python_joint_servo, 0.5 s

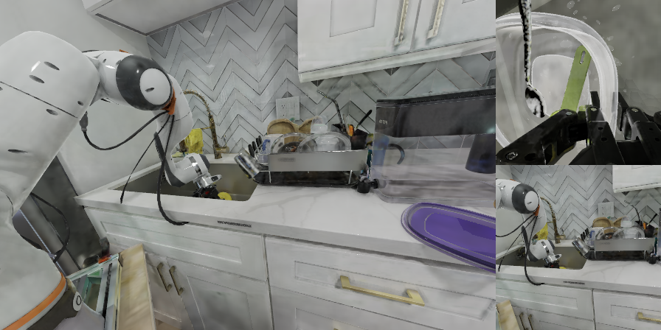R joints 11 41 25 -115 -60 122 62, 474 211 -202, 12 -52 -84, -26 80 -54, 18. Camera 239 -397 275, 53 78 -33, 80 -59 -12
arm.servo_j([0.186, 0.722, 0.433, -2.002, -1.048, 2.134, 1.082])
arm.gripper.move(0.018)

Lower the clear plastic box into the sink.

arm.servo_j([0.216, 0.761, 0.400, -1.974, -1.085, 2.170, 1.123])
arm.gripper.move(0.033)
